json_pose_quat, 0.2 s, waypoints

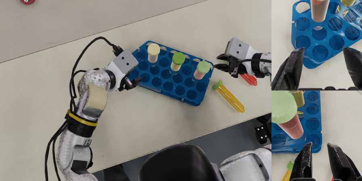R 277 -274 81, 49 55 -68, 74 -67 -1, 22. L 340 -35 80, 18 -67 -72, -96 -28 2, 55. Camera 86 55 963, 22 -9 -97, -37 -93 0
{"right": {"position": [0.277, -0.274, 0.081], "rotation": [0.169, -0.838, -0.370, -0.365], "gripper": 0.022}, "left": {"position": [0.340, -0.035, 0.080], "rotation": [0.231, 0.744, -0.555, 0.292], "gripper": 0.055}}

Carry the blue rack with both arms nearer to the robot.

{"right": {"position": [0.286, -0.269, 0.065], "rotation": [0.163, -0.844, -0.365, -0.358], "gripper": 0.021}, "left": {"position": [0.347, -0.046, 0.064], "rotation": [0.226, 0.747, -0.552, 0.293]}}
